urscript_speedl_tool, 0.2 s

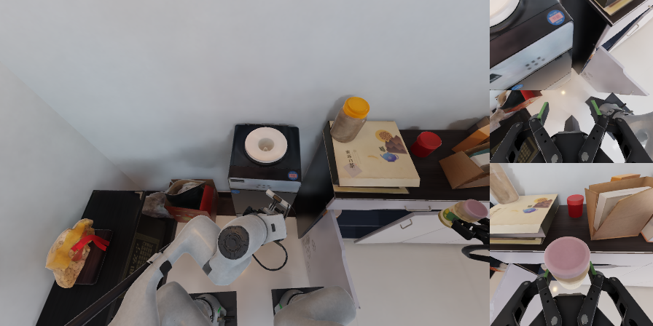R 725 766 230, -7 52 85, 100 4 6, 72. L 59 777 217, 29 88 38, 79 0 -61, 86. Camera 1305, -3 86 51, 100 4 0

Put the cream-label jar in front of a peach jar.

speedl(in_tool([-0.113, -0.029, 0.006, 0.02, 0.00, -0.02]), a=5) # right
rq_move(164) # right
speedl(in_tool([0.000, 0.000, 0.000, 0.00, 0.00, 0.00]), a=5) # left
rq_move(0) # left
